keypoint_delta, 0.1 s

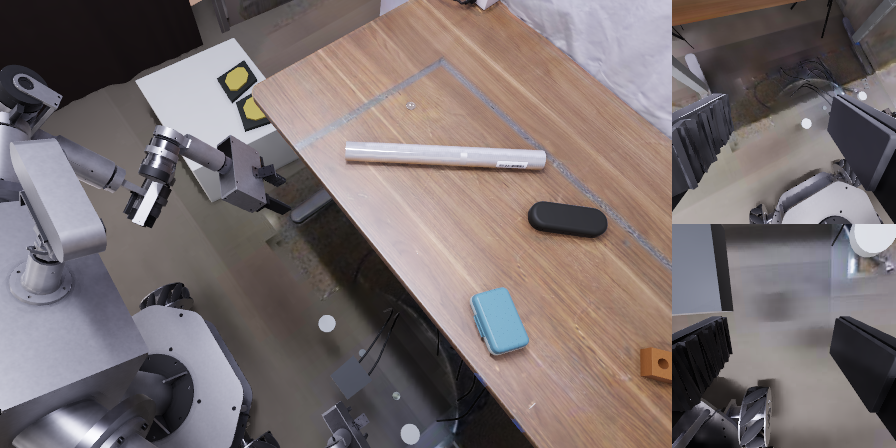R 51 1346 -46, 19 97 13, 55 0 -83, 72. L -128 903 449, 58 81 1, 21 -14 -97, 69. Base. Camera 890, 0 92 38, 100 0 0

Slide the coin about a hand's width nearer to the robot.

R500500500500500500500500500 L512462499506493507516489493 B500500500
